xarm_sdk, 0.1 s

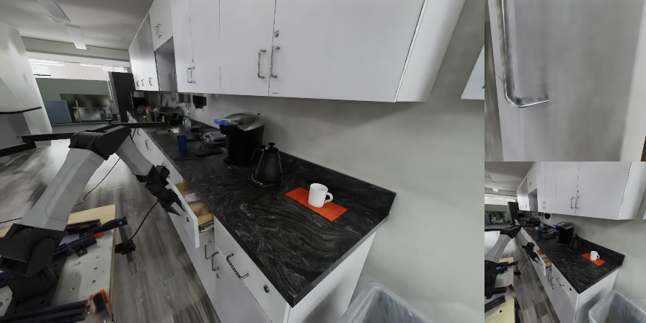R 382 265 130, 53 -1 -85, 85 5 53, 26. Camera 230 -480 664, 51 78 -36, 84 -54 3
arm.set_servo_cartesian([381.7, 265.4, 129.8, 148.3, 2.2, 92.1])
arm.set_gripper_position(293)

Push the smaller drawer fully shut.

arm.set_servo_cartesian([437.5, 276.1, 129.4, 137.3, 0.5, 91.9])
arm.set_gripper_position(308)
